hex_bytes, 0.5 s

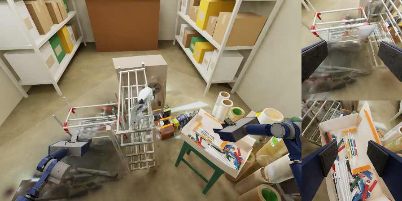R 383 628 466, -18 78 60, 88 -14 45, 51. L -384 744 454, -1 67 74, 100 2 -1, 86. Base. Camera 1243, 1 68 73, 100 -2 0

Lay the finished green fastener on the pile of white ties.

8008008008008008006B080080080080080080000085E825815
